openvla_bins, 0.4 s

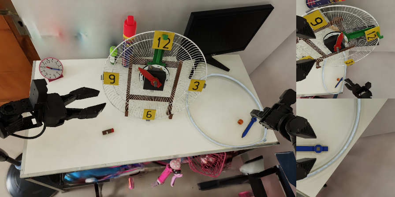R 529 96 976, 20 10 97, 75 63 -22, 44. L -162 5 673, 74 -20 64, 50 80 -34, 45. Camera 893, 14 -46 -87

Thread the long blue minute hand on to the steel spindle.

131 128 136 128 128 127 104 128 128 128 128 128 128 107
